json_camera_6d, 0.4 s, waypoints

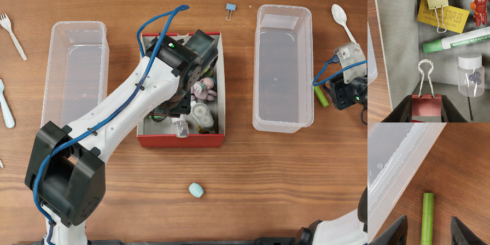R 353 -97 891, -25 -29 92, 91 -41 12, 37. L -55 -31 827, -22 23 95, 97 7 21, 24. Camera 906, 0 -31 -95
{"right": {"position": [0.353, -0.097, 0.891], "rotation": [-0.342, -0.867, -0.362, 0.907, -0.406, 0.115], "gripper": 0.037}, "left": {"position": [-0.055, -0.031, 0.827], "rotation": [0.015, -0.971, 0.237, 0.974, 0.067, 0.214], "gripper": 0.024}}

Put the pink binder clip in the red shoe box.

{"right": {"position": [0.352, -0.080, 0.934], "rotation": [-0.340, -0.868, -0.363, 0.907, -0.405, 0.119], "gripper": 0.041}, "left": {"position": [-0.056, -0.009, 0.884], "rotation": [0.015, -0.967, 0.253, 0.972, 0.073, 0.222], "gripper": 0.000}}
